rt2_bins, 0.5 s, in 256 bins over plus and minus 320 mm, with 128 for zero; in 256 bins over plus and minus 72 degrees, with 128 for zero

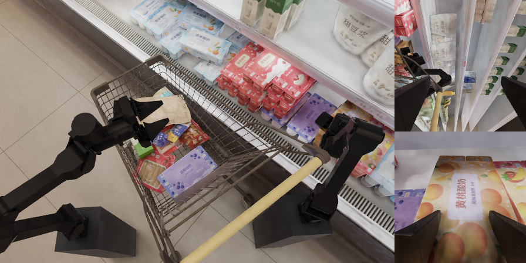R 359 -647 136, 56 -65 -51, -76 -65 -1, 59. L 224 73 555, 37 -93 7, 1 8 100, 86. Camera -151 3 1206, 44 -3 -90, -6 -100 0

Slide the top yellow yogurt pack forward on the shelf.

0 121 134 129 126 125 129 78 128 128 128 128 128 128 0
